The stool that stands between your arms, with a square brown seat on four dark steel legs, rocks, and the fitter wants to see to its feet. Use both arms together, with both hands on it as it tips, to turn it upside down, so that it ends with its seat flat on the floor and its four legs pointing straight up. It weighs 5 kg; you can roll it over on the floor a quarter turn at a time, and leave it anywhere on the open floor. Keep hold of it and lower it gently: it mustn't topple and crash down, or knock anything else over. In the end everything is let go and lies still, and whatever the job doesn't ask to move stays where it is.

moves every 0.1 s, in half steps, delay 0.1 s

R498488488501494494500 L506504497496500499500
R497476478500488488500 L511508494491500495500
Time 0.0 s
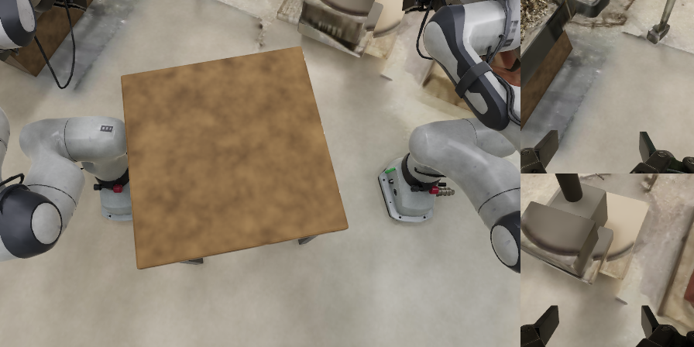C574 R603683418500587550600501498088e623639266 L368681420500586550600501498087e383638267

R494456458503480479500 L521514489485500492500
R491434443504472471500 L530516487478500489500
R491418429507468465500 L539514490476500485500
R490412421508466462500 L542510494473500484500
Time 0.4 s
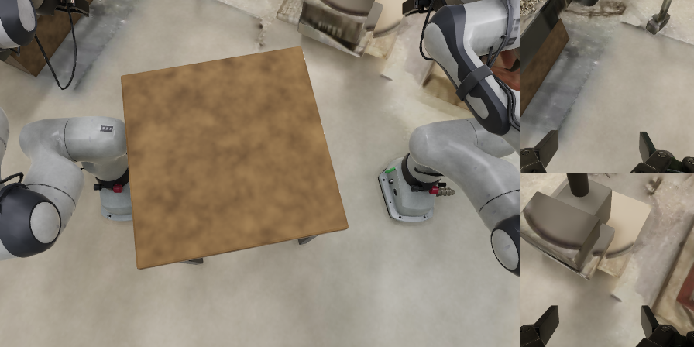C574 R602680414503587549599492508088e624641264 L370685417502590545600499498087e383638268

R494426434510474470500 L536504499478500487500
R494430434509474468500 L534502499478500487500
R496432434509474466500 L534502499478498487500
R497442442508478471500 L532500497480498487500
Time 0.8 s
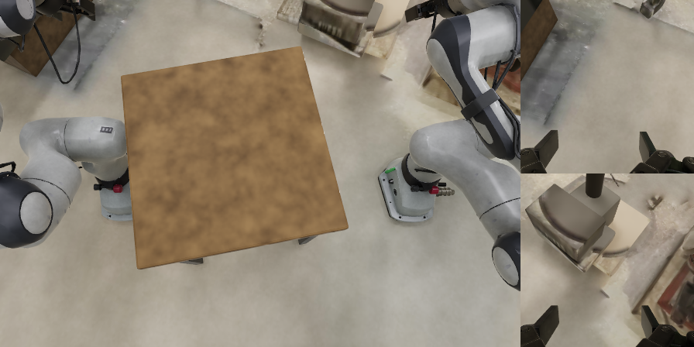C574 R600669405508585552595477522088e628648260 L374687415507594535600494498087e381633272

R496438436509476468500 L532498497478498487500
R495434430509474466500 L534500497478500487500
R498440436510478470500 L532498497480500489500
R495438430509478468500 L534498497478500487500
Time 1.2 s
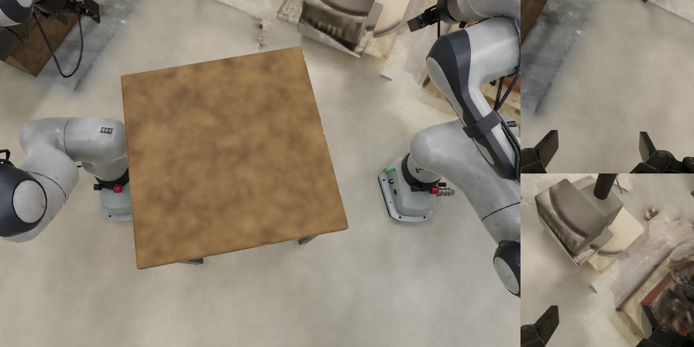C574 R598661397514582556587463532088e632654257 L377689414510596526599489499087e380630276

R497438426509476466500 L536500495476498487500
R497444430509478468500 L534498495478498487500
R497442426509478468500 L534498497478498487500
R496442420511476468500 L536498495476500487500
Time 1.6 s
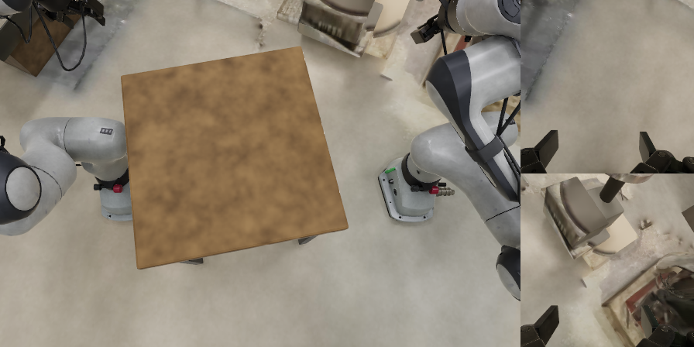C574 R595654387519578560577450541088e636658256 L380690412514598516599486500087e379626280

R497448426510478470500e555532502 L534496495478500489500
R496448420511478468500e559530505 L534496495476500489500
R496448418511478466500 L534496495476498487500
R494452422509478468500 L534496495476498487500
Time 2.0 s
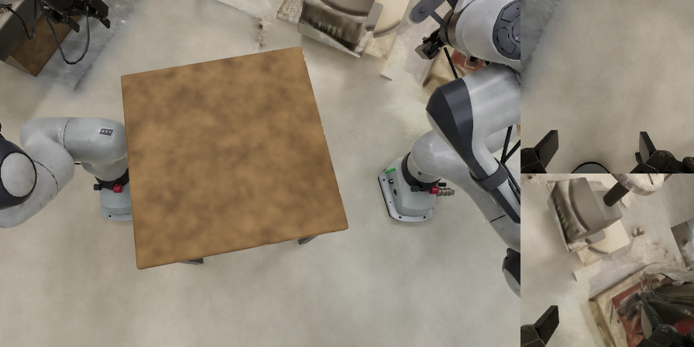C574 R593647376522572565563438547088e642662256 L383691410518598506598482502087e379623286

R494454418509478468500 L534496495476498487500
R495454416511478466500e551516515 L533494493474498490500
R498456419511480468500e551512517 L531494493476498489500
R495460416511480468500 L534492495476498489500
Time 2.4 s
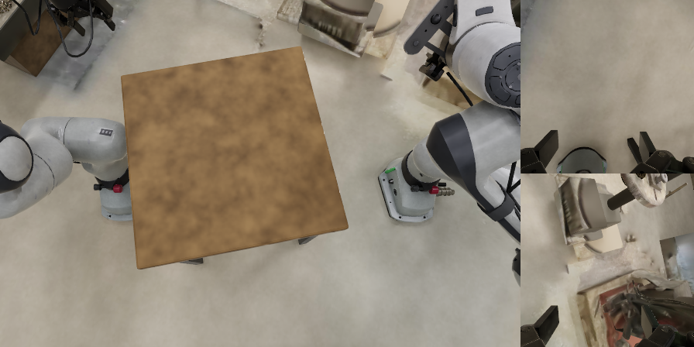C574 R590641365525566570547428551088e648664257 L387693408521598495598479504087e378619291

R493462412511478468500 L534492495474498490500
R494464418511480468500 L533492493476498489500
R493466414513482468500e542498522 L533492493474498490500
R493468412513482468500e540494524 L533492493474498490500
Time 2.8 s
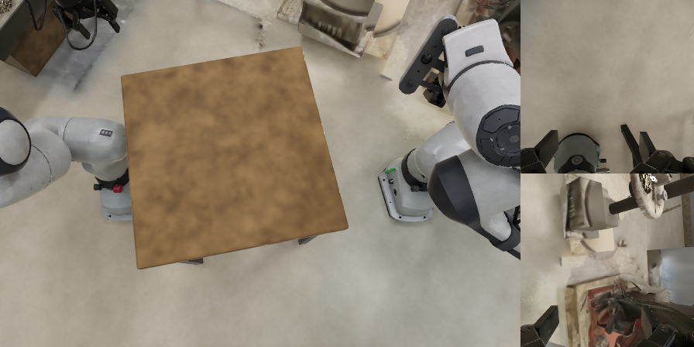C574 R587637352526559576530420552088e654665259 L390693405523596484597477507087e378616297

R493470414511482468500 L531492493474498492500
R489472413511480466500 L532492495474498492500
R485474413511480466500 L532490495472498492500
R483476418509482466500e522474523 L532490495472498492500
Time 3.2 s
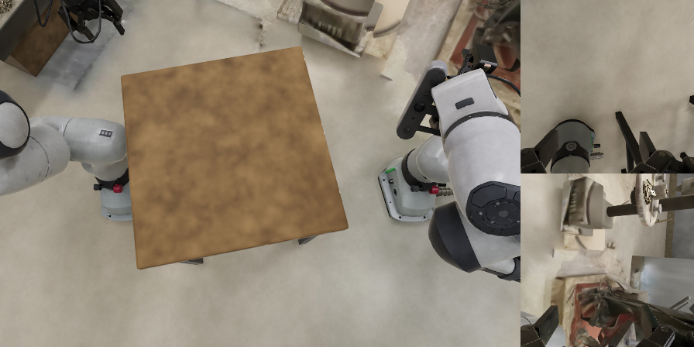C574 R585634338527551582512414549088e659667261 L393694403525593473597476509087e378614303

R481480416511484466500e518470524 L532490495472498492500
R481484416511484466500 L532490495472498492500
R479486416509482466500 L532490495473498494500
R479490414509482466500 L531488493473498494500
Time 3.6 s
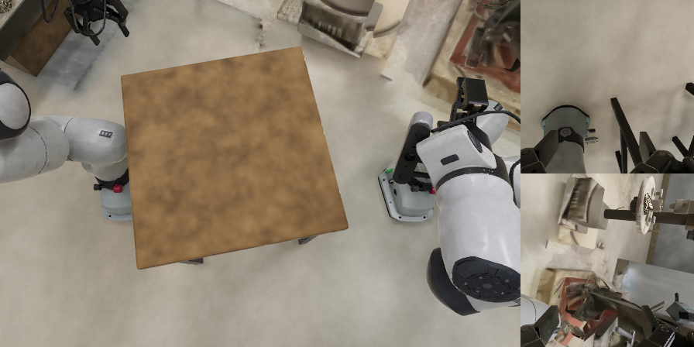C574 R582634325526541587494410544088e661667262 L396694401527589462596476512087e378612310

R481492414511482466500 L534488495473498494500
R483494414511484466500 L532486495473498494500
R483498414513484466500 L532486495471498494500
R483502414513484466500 L532486495471498496500
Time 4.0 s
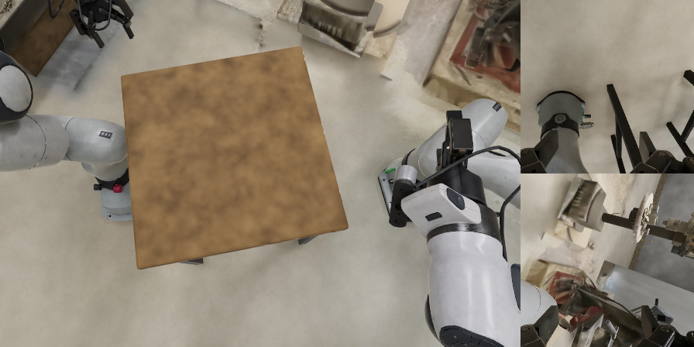C574 R578635311524533592476411538088e661666263 L400694399528583452596476515087e379611317

R483504416513484468500 L532488495471498496500
R483508416515484467500 L532488495471500496500
R483510416515484467500 L532486495471500496500
R483512416515486467500 L532486497471500496500
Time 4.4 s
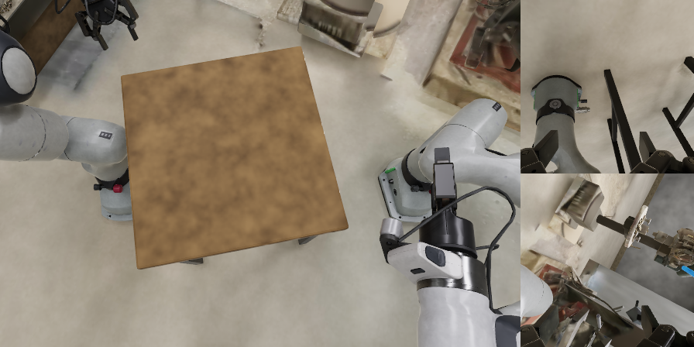C574 R574638298520522595459413529088e660667262 L402694397528576441596478517087e379610325

R483516418515486465500 L532486497471500498500
R482520418515486465500 L534486497471500498500
R482520422513488468500 L534484497471500498500
R478524424515488467500 L534484495471500498500
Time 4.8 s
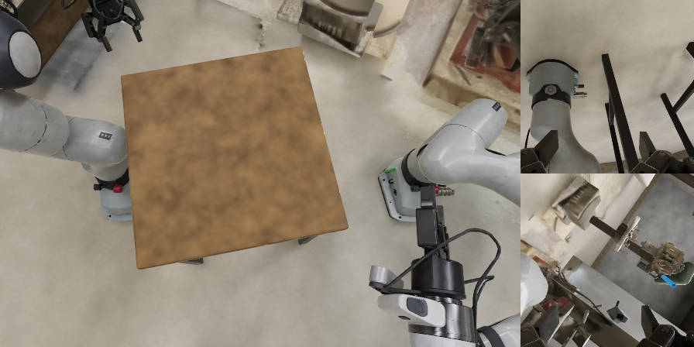C574 R571644285514512598443419518088e660669261 L406694395528567431596480519087e380610332

R476526425515490467500 L534484495469500499500
R475526429515492467500 L532484495472500500500
R471528430517492467500 L534484495470500501500
R469532432517492467500 L534484495470502501500
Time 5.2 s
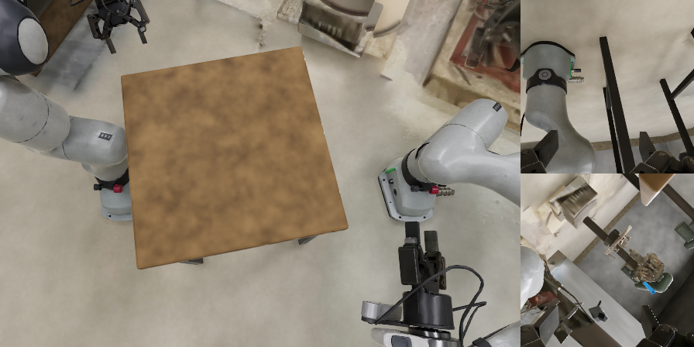C574 R568651273508502600430429507088e658670260 L409693392527558423596483521087e381610340

R470532436517494467500 L534484495470502501500
R468536438517494467500 L534484495470502501500
R465540441517494467500 L533484493470502501500
R464538447516494469500 L533484493470502501500
